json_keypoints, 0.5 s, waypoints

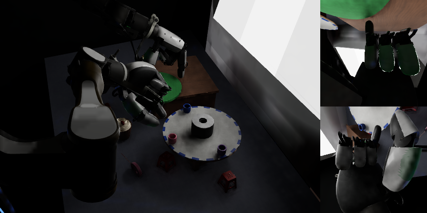R 405 -45 141, 18 -40 -90, -67 -72 19, 27, tips 30 100 69, 32 48 74, 19 75 5, 35 73 -7, 50 72 -24. L 503 169 106, 2 -76 -65, 98 14 -13, 83, tips 35 -133 66, 37 -24 72, 19 -76 8, 34 -74 -5, 46 -74 -24. Camera 222 -608 667, 25 73 -64, 95 -32 0
{"right": {"points": [384.0, 3.4, 249.1, 421.0, -28.0, 136.9, 389.5, -61.7, 145.7], "thumb": [29.9, 100.1, 69.4], "index": [31.8, 47.6, 73.8], "middle": [19.2, 75.4, 4.9], "ring": [35.3, 73.0, -7.2], "little": [49.7, 72.1, -24.2]}, "left": {"points": [500.5, 260.1, 184.1, 553.2, 176.2, 99.2, 452.3, 162.1, 112.6], "thumb": [34.9, -132.6, 66.1], "index": [37.4, -24.2, 71.9], "middle": [19.2, -76.0, 8.1], "ring": [34.1, -73.5, -5.4], "little": [45.8, -73.7, -24.1]}}

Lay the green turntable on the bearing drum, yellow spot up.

{"right": {"points": [291.8, 129.3, 202.0, 362.5, 76.7, 115.4, 351.6, 33.0, 152.8], "thumb": [29.7, 102.1, 69.8], "index": [31.8, 46.1, 74.3]}, "left": {"points": [504.9, 261.2, 197.7, 562.9, 176.6, 115.5, 457.2, 160.8, 127.6], "thumb": [35.0, -132.0, 66.2]}}
